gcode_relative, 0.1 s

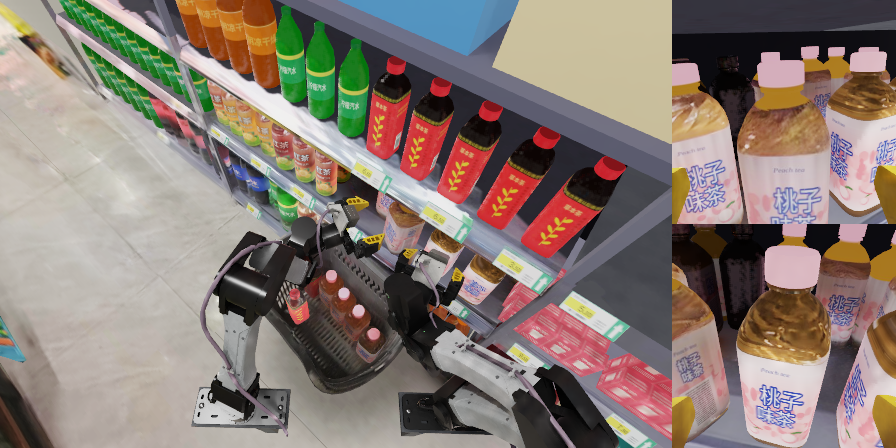R 292 -200 672, 84 -51 -17, -50 -86 7, 91. L 403 -59 677, 38 -92 11, -92 -38 -4, 93. Camera -95 28 1405, 55 0 -83, 2 -100 1

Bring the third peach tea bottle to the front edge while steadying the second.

T1 G91 G1 X-3.3 Y0.9 Z1.7 A0.2 B1.6 C0.4 S91.9
T2 G91 G1 X-0.2 Y-0.6 Z0.2 A-0.2 B0.0 C-0.1 S94.0
